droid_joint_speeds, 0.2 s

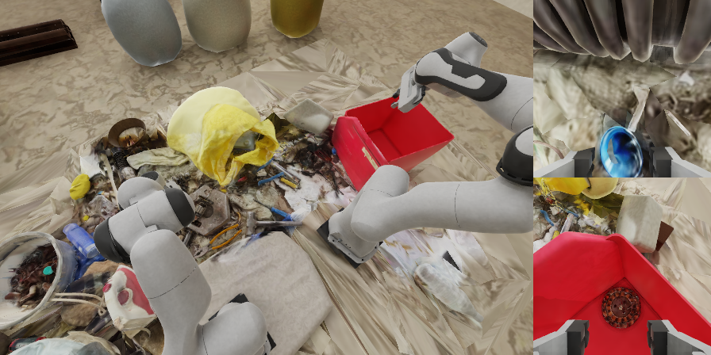R joints 19 -38 -78 -131 -20 121 -33, 247 -714 405, 29 18 -94, 53 -85 0, 43. L joints -8 59 8 -99 8 156 31, 617 301 4, -1 17 -98, 5 -98 -17, 37. Camera 35 117 1051, 35 -27 -90, -61 -79 0

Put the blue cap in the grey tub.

[0.00, 0.00, 0.00, 0.00, 0.00, 0.00, 0.00, 0.45, 0.02, 0.01, -0.02, 0.03, 0.03, -0.01, 0.03, 0.58]
